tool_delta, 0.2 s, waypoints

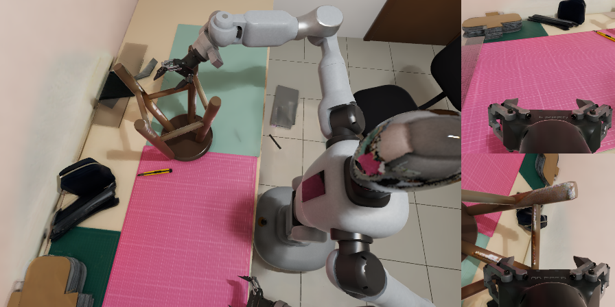R -247 738 576, -77 55 -33, -50 -84 -22, 102. L 9 1039 -136, -77 57 29, 35 0 94, 102. Camera 1176, 0 93 38, 100 0 0

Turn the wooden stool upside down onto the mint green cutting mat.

R502507447490500500501
